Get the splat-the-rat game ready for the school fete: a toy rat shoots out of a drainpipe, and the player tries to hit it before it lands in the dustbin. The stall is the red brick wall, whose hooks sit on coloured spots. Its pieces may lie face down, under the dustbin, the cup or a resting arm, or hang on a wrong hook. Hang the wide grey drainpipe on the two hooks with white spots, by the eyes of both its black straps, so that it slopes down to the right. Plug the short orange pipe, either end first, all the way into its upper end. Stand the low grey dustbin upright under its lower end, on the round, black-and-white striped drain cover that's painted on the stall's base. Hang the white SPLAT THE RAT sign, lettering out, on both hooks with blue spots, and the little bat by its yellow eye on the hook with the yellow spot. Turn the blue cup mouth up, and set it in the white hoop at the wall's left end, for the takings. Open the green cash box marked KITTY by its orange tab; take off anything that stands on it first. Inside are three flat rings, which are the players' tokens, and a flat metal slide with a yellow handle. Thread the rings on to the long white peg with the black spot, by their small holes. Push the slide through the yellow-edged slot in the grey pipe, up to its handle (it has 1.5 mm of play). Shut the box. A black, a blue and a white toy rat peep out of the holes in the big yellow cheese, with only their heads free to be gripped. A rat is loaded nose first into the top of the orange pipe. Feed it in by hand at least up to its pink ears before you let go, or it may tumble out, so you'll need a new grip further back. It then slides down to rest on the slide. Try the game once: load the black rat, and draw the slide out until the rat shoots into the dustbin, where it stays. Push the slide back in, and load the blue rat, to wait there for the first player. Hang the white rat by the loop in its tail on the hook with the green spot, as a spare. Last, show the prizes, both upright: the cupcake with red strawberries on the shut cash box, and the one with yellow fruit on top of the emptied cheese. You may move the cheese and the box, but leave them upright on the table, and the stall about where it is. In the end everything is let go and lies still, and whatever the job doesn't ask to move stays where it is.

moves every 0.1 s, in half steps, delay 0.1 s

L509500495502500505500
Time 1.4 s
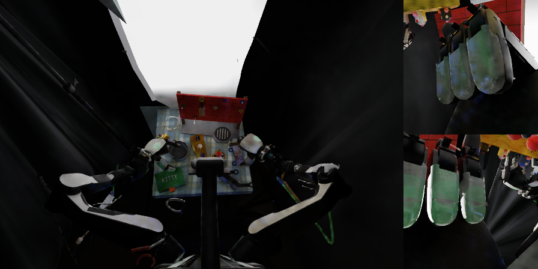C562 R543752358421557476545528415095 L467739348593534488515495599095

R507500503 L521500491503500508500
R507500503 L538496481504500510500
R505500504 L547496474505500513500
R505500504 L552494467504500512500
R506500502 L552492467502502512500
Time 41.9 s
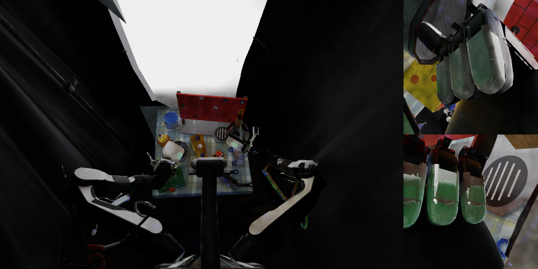C562 R545744397506547588599505490042 L465756354532594508538479590011

L497502501
L496502500
L496500500
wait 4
R500492489 L499486502
R498488478 L499472502
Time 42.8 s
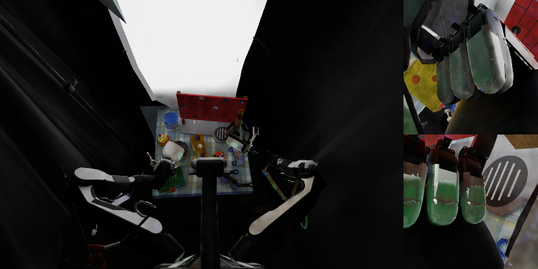C562 R545744397506547588599505490042 L465756354532595508538480590002

R497478460 L502446501503498499500
R502470449501498498500 L506426502
R506478466 L506446500
R513484475504494491500 L514446503507492494500
R516484476506490485500 L524440505509486495500
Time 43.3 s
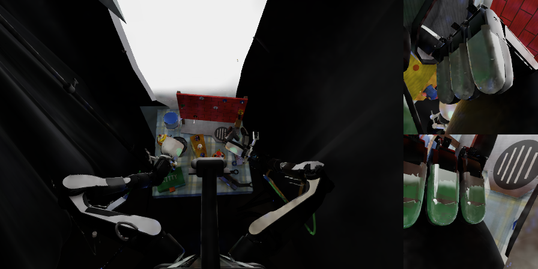C562 R543740388504547588600504493042 L464746355531595510536479591002

R520484472507486483500 L538428507510486491500
R522484472509484482500 L553434509509486489500
R525486476510484480500 L563444509508488490500
R526488478511484479500 L575448512508488490500
R520490489507490488500 L557468504506494492500
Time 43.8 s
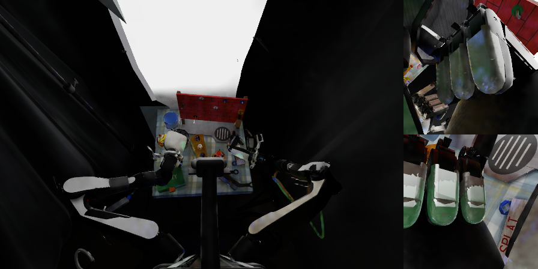C562 R547738382499541591599490505042 L471732358531593521523472593002

R520490489505490487500 L562478506503496493500
R522490483507486483500 L566480512502492496500
R528490479511484479500 L581472518502488494500
R532488481511484479500 L595478517502490494500
R530488480509484478500 L597490516500490496500
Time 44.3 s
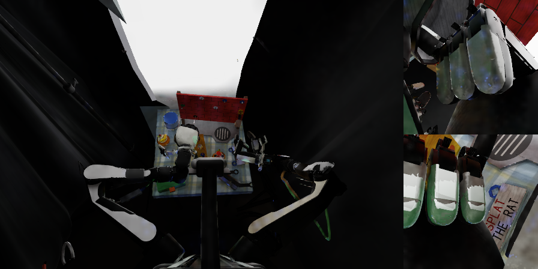C562 R550737377492536593596477517042 L485726361532591525513469594002

R529488482511484479500 L595494515499490497500
R529488482510484480500 L593502515499490497500
R529488482508482480500 L593510515499488497500
R529488482508482480500 L592518514496486498500
R522490489508490486500 L566512508498492499500
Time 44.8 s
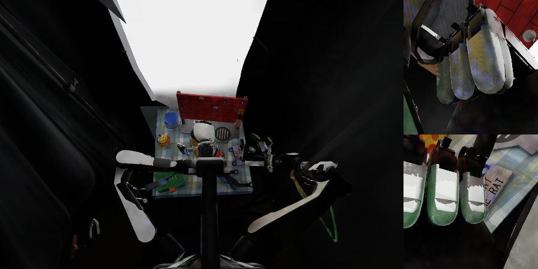C562 R555736372483531594587460528042 L503728365529592527501471596002

R522490489506490485500 L562520508498492499500
R521492485507486483500 L560532512498486499500
R527488481508484480500 L567542515496482500500
R524490490505490487500 L552530504496492500500
R522490488506488485500 L550534503496492498500
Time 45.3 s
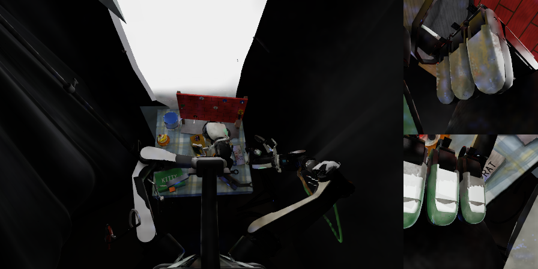C562 R560734368476528593578448535042 L516735368526593527491475596002

R524490484509484482500 L549544512498486499500
R527490481510484480500 L550550516497482501500
R521492491505492487500 L538534503497490501500
R518492492505492489500 L533526505498492499500
R518490488505488487500 L528524511498490499500
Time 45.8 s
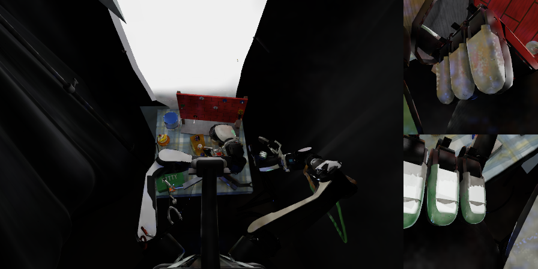C562 R564733364469526592567438540042 L525744370522594526482478596002

R520492489506488485500 L524528514498490499500
R518492492505490487500 L522526509498492499500
R516492493504494491500 L519520506500494500500
R510492496502496494500 L516512504
R509494495502496494500 L513510505500498500500
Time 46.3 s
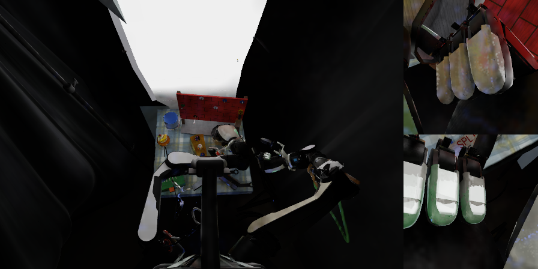C562 R567732362464526590558431543042 L528750373520594526475479595002

R509494495502494494500 L511508509500496500500
R510494496503494493500 L509508510
R512494496505494493500 L509508510500496500500
R511494494505494493500 L510510508
R508496497 L508506506
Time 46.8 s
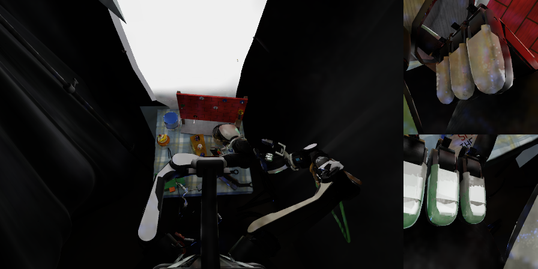C562 R568732360461525588553427544042 L530752375519595526472480594002

R504496500 L506502502
R504496502 L504498502
R504498502
R504498502
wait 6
L504498510
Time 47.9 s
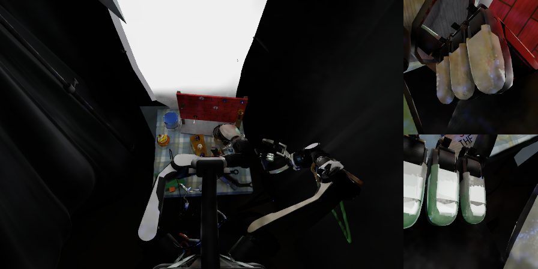C562 R569731360460525588551426544042 L530753376519595526472480594002

L508498523499500497500
L507498520
L505498519
L504500517
L504502517498502499500
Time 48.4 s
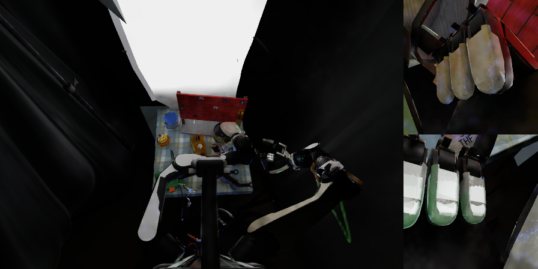C562 R569731360460525588551426544042 L532753380520594526471480594002

L504500512
L502504512
L501510509
L501514509
L500512506
